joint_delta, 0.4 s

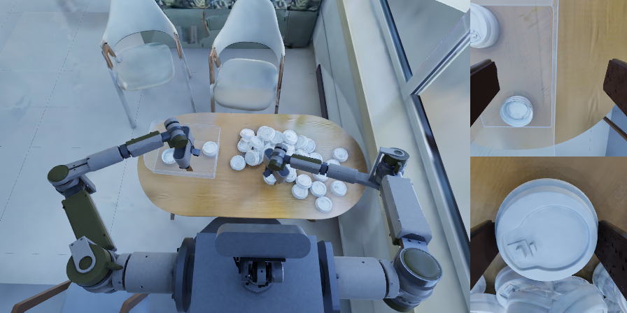R joints -27 77 -81 -116 -79 127, 462 -121 49, 0 0 -100, 84 54 1, 76. L joints 9 52 -101 -84 83 32, 472 257 196, 0 -6 -100, -100 7 -1, 84. Camera -18 35 1268, 43 2 -90, 3 -100 -1

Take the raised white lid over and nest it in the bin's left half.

R524464455544542469459 L502471487459421517500
